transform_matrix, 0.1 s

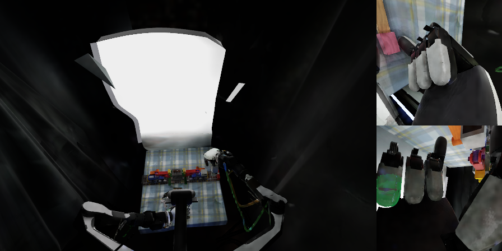R 504 -165 95, -37 57 -73, -92 -35 19, 63, tips 51 122 68, 60 35 74, 27 85 -6, 44 78 -15, 57 75 -29. L 302 39 14, 17 1 -99, 3 -100 0, 28, tips 38 -99 72, 42 -49 78, 19 -77 4, 34 -75 -9, 48 -74 -22. Camera -47 -45 1183, 64 0 -77, -3 -100 -3
right matrix: 0.145 -0.919 -0.366 0.504 -0.742 -0.345 0.574 -0.165 -0.654 0.188 -0.732 0.095; gripper: 0.063; thumb: 0.051 0.122 0.068; index: 0.060 0.035 0.074; middle: 0.027 0.085 -0.006; ring: 0.044 0.078 -0.015; little: 0.057 0.075 -0.029
left matrix: 0.985 0.027 0.172 0.302 0.026 -1.000 0.009 0.039 0.172 -0.005 -0.985 0.014; gripper: 0.028; thumb: 0.038 -0.099 0.072; index: 0.042 -0.049 0.078; middle: 0.019 -0.077 0.004; ring: 0.034 -0.075 -0.009; little: 0.048 -0.074 -0.022

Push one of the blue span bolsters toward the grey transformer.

right matrix: 0.096 -0.935 -0.342 0.489 -0.786 -0.283 0.550 -0.196 -0.611 0.216 -0.762 0.104; gripper: 0.073; thumb: 0.050 0.123 0.068; index: 0.060 0.034 0.075
left matrix: 0.982 0.027 0.185 0.306 0.027 -1.000 0.003 0.039 0.185 0.002 -0.983 0.045; gripper: 0.034
